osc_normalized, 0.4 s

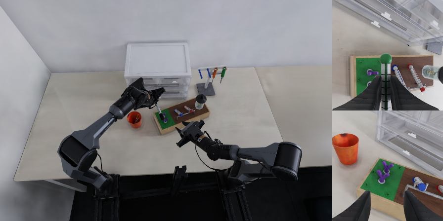R 223 -68 163, 72 55 -42, 64 -76 11, 37. L 330 56 243, 47 -29 -84, 30 -84 45, 10. Camera -159 30 990, 50 -3 -87, -5 -100 1

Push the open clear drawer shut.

[-0.001, 0.001, -0.002, 0.000, 0.000, 0.000, 0.25, 0.104, -0.089, -0.259, 0.201, 0.050, 0.037, 0.94]
